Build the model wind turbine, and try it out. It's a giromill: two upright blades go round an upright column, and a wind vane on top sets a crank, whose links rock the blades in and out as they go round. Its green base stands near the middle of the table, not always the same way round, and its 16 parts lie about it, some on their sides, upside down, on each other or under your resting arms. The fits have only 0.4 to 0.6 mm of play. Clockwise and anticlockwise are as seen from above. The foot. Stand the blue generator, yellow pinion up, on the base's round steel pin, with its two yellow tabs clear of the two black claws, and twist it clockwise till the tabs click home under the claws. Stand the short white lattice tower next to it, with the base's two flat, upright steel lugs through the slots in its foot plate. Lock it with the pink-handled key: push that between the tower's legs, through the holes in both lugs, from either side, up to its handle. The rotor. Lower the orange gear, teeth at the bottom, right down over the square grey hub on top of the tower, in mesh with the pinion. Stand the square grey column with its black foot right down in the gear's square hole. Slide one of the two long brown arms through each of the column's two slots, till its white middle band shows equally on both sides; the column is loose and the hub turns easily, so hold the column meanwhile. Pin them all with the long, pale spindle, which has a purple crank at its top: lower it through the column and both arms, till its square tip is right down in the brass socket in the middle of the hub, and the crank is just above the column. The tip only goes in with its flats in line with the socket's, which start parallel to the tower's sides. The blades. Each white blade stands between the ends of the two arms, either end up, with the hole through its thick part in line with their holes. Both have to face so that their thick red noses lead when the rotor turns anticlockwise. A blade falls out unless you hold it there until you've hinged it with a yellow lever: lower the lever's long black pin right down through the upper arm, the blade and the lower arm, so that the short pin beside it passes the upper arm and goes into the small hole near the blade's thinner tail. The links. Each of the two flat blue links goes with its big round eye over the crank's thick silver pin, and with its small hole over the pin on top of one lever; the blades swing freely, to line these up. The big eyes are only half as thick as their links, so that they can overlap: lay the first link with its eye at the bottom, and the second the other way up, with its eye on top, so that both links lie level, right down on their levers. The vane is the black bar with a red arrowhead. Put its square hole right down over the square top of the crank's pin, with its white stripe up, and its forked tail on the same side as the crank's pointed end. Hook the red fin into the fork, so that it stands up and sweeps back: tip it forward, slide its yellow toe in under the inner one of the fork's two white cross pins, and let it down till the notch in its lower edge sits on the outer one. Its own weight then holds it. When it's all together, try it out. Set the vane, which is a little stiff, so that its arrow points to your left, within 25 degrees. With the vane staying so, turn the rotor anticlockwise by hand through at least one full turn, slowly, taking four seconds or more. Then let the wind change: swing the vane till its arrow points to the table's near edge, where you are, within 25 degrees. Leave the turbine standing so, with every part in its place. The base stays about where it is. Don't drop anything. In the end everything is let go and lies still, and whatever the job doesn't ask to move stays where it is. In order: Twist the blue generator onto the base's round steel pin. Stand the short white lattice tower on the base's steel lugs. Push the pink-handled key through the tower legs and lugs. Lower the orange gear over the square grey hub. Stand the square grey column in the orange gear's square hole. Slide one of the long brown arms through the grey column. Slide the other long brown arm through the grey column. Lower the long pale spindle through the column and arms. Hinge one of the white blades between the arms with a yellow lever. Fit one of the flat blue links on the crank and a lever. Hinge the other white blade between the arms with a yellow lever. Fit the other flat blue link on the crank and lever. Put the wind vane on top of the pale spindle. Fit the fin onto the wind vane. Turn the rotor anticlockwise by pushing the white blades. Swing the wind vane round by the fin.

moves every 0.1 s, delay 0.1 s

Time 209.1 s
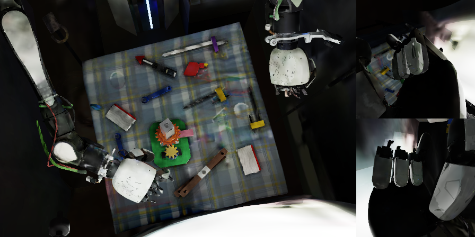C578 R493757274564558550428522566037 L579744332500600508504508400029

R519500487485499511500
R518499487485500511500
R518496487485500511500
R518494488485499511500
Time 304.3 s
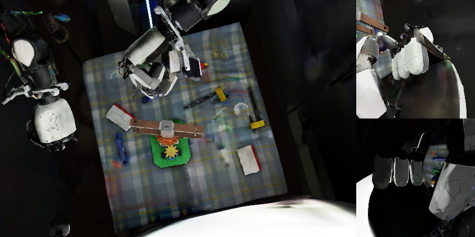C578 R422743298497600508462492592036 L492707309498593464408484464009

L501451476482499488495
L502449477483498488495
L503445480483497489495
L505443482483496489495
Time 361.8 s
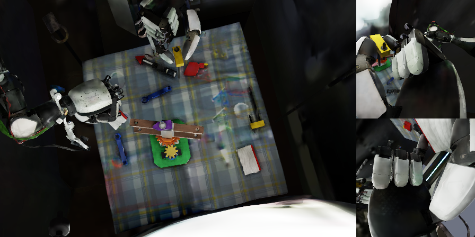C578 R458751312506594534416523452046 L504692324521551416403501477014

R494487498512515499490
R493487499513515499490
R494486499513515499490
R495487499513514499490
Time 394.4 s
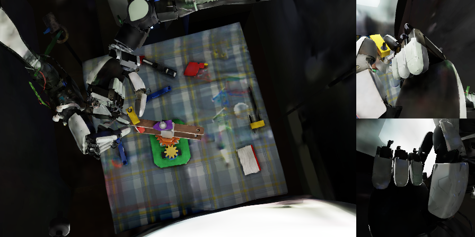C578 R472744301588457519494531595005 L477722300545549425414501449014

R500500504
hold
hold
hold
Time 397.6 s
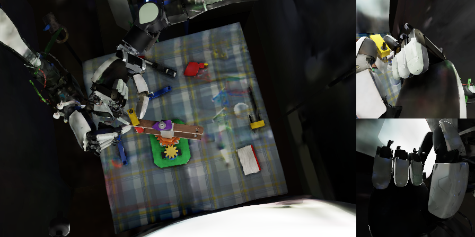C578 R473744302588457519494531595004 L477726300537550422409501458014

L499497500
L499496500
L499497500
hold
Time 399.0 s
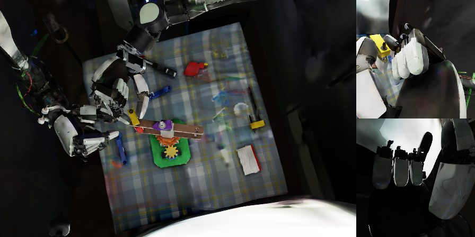C578 R463745300592471526486536592024 L477726300536549421409500459014

R484497500491497518507
R484497502491496517506
R484498502491496517505
R483499501490496517500
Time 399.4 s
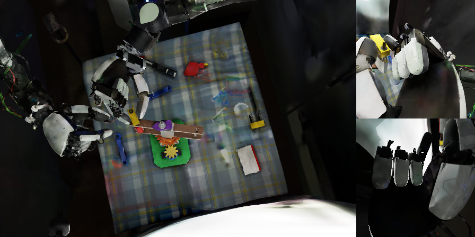C578 R458745300595494532474542587027 L477726300536549421409500458014

R482499501490496517500
R481499501491496517500
R481499501491496517500
R480499501490496517500
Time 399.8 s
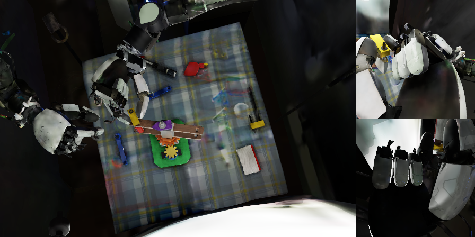C578 R452746301591520536459545579027 L477726300536549421409500458014

R480499501490496517500
R480499500490496516500
R480499500490496516500
R481500499489496516500
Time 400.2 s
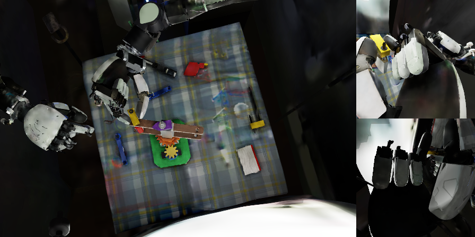C578 R444746301581545537444545569027 L477726300536549421409500458014

R482500499489496516500
R483501499489495515500
R485501499488495514500
R488503497487494513500
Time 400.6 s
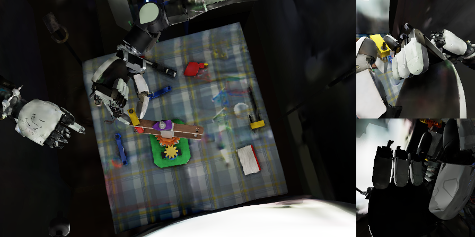C578 R437748300565570531429542557027 L477726300536549421409500458014

R490505497487494512500
R493508496486494511500
R495509496486493510500
R498511496486493509500 L499500496500495500491
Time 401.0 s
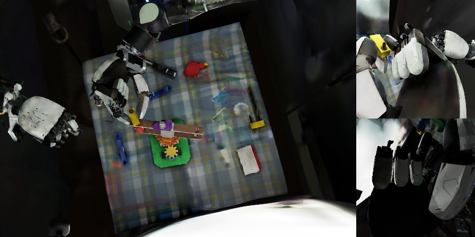C578 R433750298550584519418539542027 L477726300536549421409500458014

R500511495486493508500 L499500493500490500491
R502511495486492508500 L498500491500487500491
R502511496486491508500 L497498491499487501491
R501510495486492508500 L497498491499487501491
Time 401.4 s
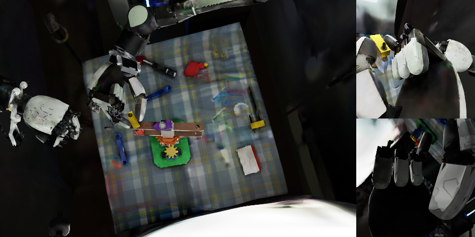C578 R432754295537593504409535524027 L477727297548549427417500445014

R501508495486492507500 L497498491500487500491
R501507496486491507500 L497498491500487500491
R501506496486491507500 L498499491500487500491
R500506496486491508500 L498499491500487500491
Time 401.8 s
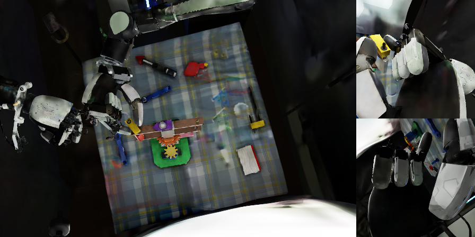C578 R432756293527595487404528506027 L477727293560549437428500431014

R500505496486491508500 L499498491500488500491
R500503497486491507500 L500498491500488500491
R499502497486490507500 L500498491500487500491
R499502498488491507500 L500499492500487500491
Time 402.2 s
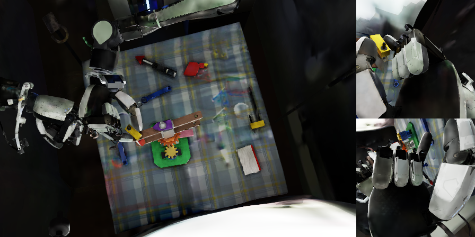C578 R431757291520593469402517489027 L478727290570549449441501419014

R499501499489491507500 L501499493500488501491
R500501499491494505500 L501498495499492501491
R500500499491494504500 L501498495499492500491
R500500500490492505500 L501498494500490500491
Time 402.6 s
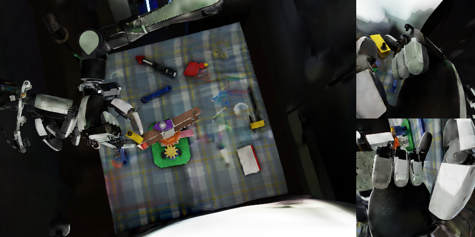C578 R431756290516589457403507477027 L479727287576549458452500412014

R499501500492493505500 L502498494500491500491
R500501500497497502500 L500499498500496500491
L499499499
L499498500
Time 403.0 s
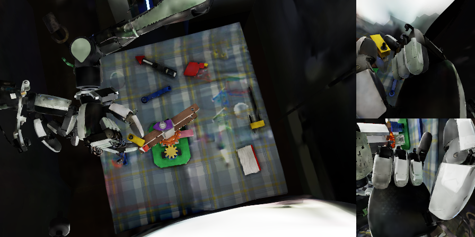C578 R431756290515587452404501471027 L479727286579549464459500409014

hold
L499499500
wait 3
L499499499500500500514
hold
hold
L500499500500500500496
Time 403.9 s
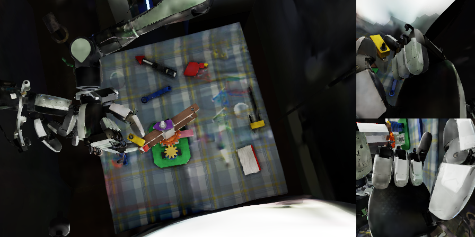C578 R431756290515587452404501471027 L479727286580549464459500409016

L500500500500500500495
hold
hold
hold
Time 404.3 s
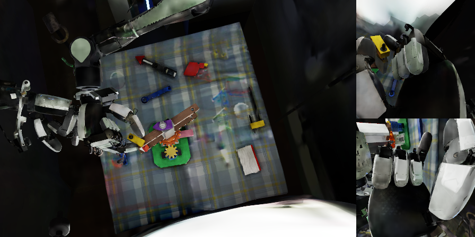C578 R431756290515587452404501471027 L479726286580549464459500409016

hold
L500500500500500500505
L500500500500500500505
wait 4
L500500500500500500512
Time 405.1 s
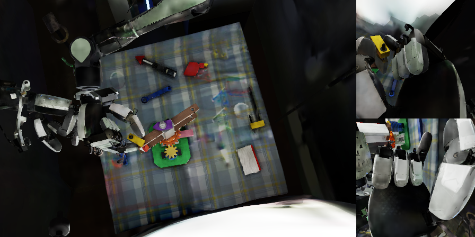C578 R431756290515587452404501471027 L479726286580549464459500409016

L500500500500500500512
L500500500500500500510
L500500500500500500507
L500500500500500500506
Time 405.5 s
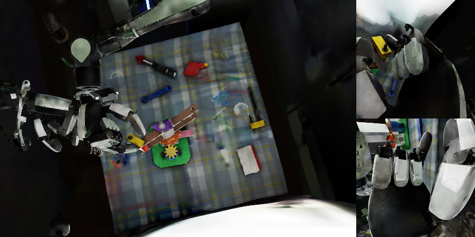C578 R431756290515587452404501471027 L479726286580549464459500409021

L500500500500500500505
hold
L494489503500500500506
L488478505500500500506
L488468506500501502500
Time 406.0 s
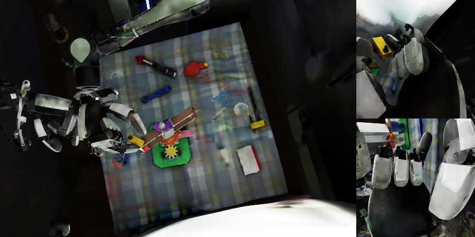C578 R431756290515587452404501471027 L480725286580549466461501408023

L487465507500504503500
L503469505501508504500
L519473502503510505500
L534475499503509505500
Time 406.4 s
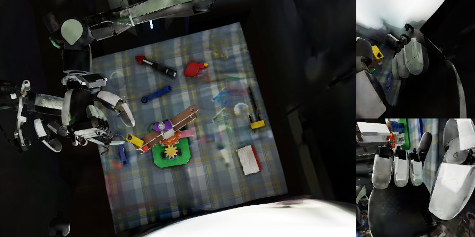C578 R431756290515587452404501471027 L475712289575552459452500412024

L528483498502504503500
L529488500501504503500
L529490502502508504500
L534489503503510505500
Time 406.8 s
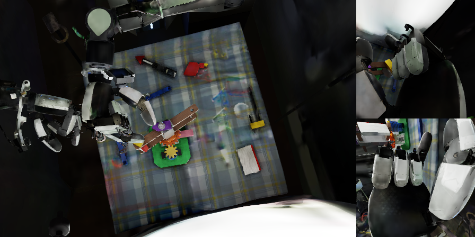C578 R431756290515587452404501471027 L486705289567558453443500418024

L530491501501505504500
L533495502501503504500
L536498504502506505500
L537499507502508507500
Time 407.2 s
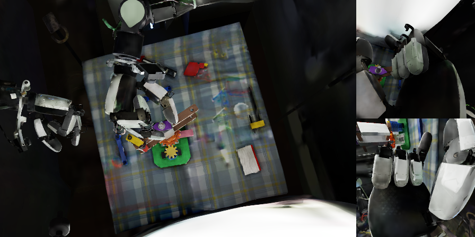C578 R431756290515587452404501471027 L497702289561562450438498421024

L531498504501504505500
R512503503 L532501506501504505500
R525506505 L533506510502506506500
R534507507 L535507513502508508500
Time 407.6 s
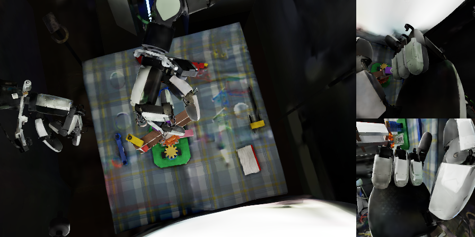C578 R434758290514587452404500472027 L509702292550568446430494429024

R525504505 L530504508501504505500
R524505505 L530507509501504506500
R528507505 L529511512501506508500
R534507506 L532514516502508509500
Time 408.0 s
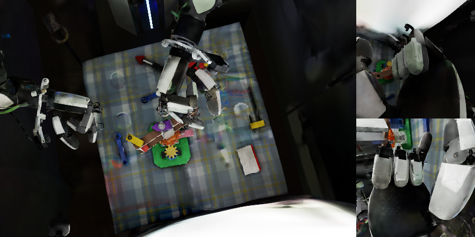C578 R444760292514586452404500472027 L519704296538572442425488435024

R525505507 L529511511502503505500
R525506507 L528513510502503505500
R528507506 L527517512502507506500
R533507506 L528521516502509508500
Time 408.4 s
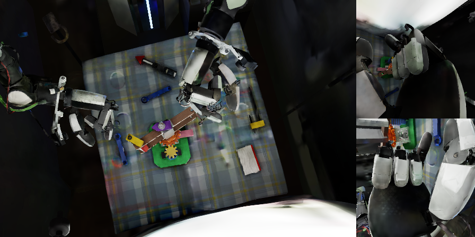C578 R453762294515587452404500471027 L529708299530576442422484439024

R525505506 L527514511501504505500
R513503504 L526514508501505500500
R504501501 L525521509503507501500
L527528512504508503500
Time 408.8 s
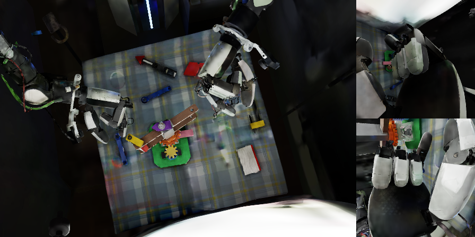C578 R461764296516587453405501470027 L537717304519580443416482448024

L521519508503504504500
L520522508507503505500
L517526508506507501500
L520532510506509498500
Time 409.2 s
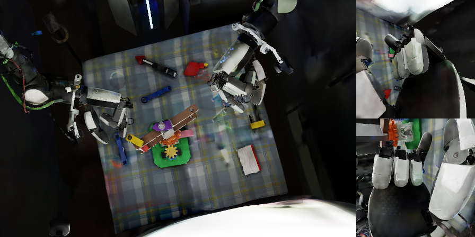C578 R461764296516587453404501470027 L545726308511584447413482454024

L515521507505505499500
L514521507505505498500
L512527509506507498500
L513535511509509498500
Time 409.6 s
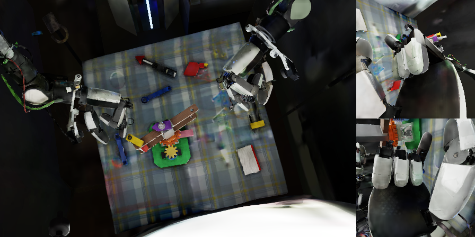C578 R461764296516587453404501470027 L551736311508588453409487460024

L510523506506505498500
L506523508506506498500
L505529512508507499500
L507534514509507498500
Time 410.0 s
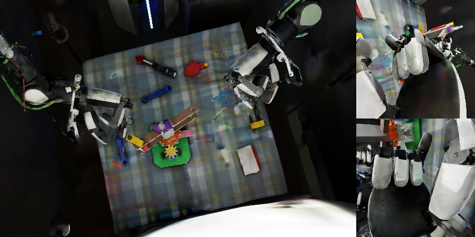C578 R461764296516587453404501470027 L555746315507592461406493467024

L506524509506505499500
L504520508505504500500
L502519509505504500500
L503518509506503499500
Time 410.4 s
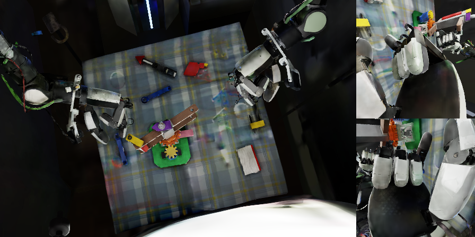C578 R461764296516587453404501470027 L558755318507594468404497471024

L502514507505503499500
L501511505503503500500
L501510505502502500500
L500510505503501500500
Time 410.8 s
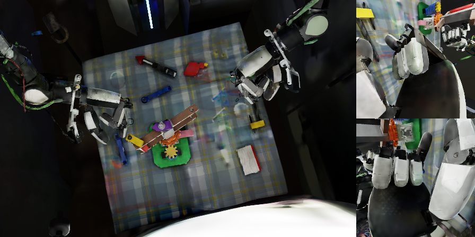C578 R461764296516587453404501470027 L559759320507596472403500474024

L500509504503501500500
L501508504
L501508505502502500500
L500506504
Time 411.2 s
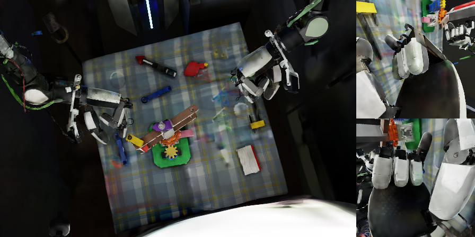C578 R461764296516587453404501470027 L559761321507596474403501475024

L499503502
L499502501
L499502501
L499502501
L499501502
hold
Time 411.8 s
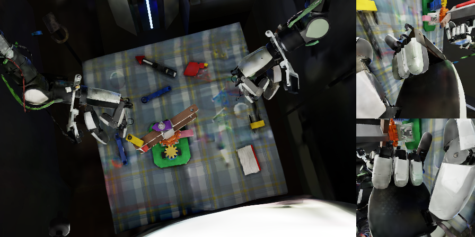C578 R461764296516587453404501470027 L559762322507596475403500476024

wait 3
R501506497
R502512494
R502515492
R504515495
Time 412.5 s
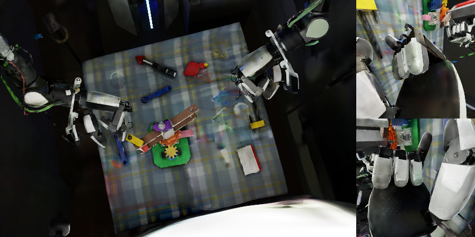C578 R461765293515586452404501472027 L559762322507597475403500476025

R504513497
R503508499
R502507499
R502507498
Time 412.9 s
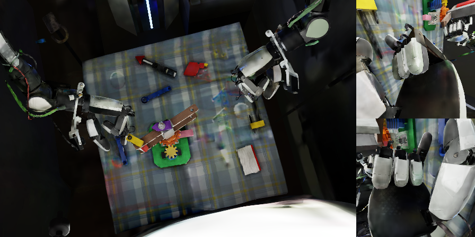C578 R462769292515586452404501471027 L559762322507597475403500476025

R502508497
R502509498
R502508499
R502506500
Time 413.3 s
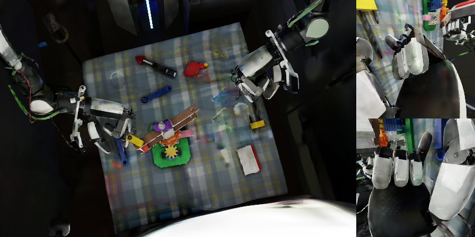C578 R462771290515586452404501471027 L559762322507597475403500476025

R501503501
R501501501
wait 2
R500503501
R500504501
R500504501
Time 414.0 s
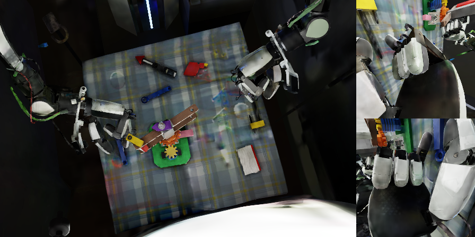C578 R462772290515586452404501471027 L559762322507597475403500476025

R500504501
R500504500
R500504500
R500500500
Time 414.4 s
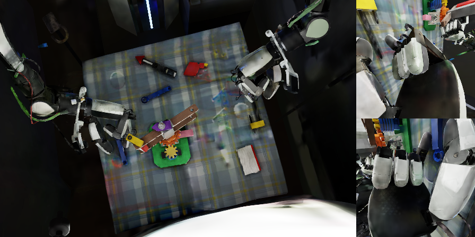C578 R462773290516586452404501471027 L559762322507597475403500476025

hold
hold
hold
R500501500500500500493
R500502499500500500493
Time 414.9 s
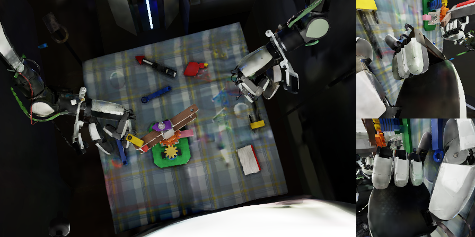C578 R462773290516586452404502471027 L559762322507597475403500476025

R500502499
hold
hold
hold
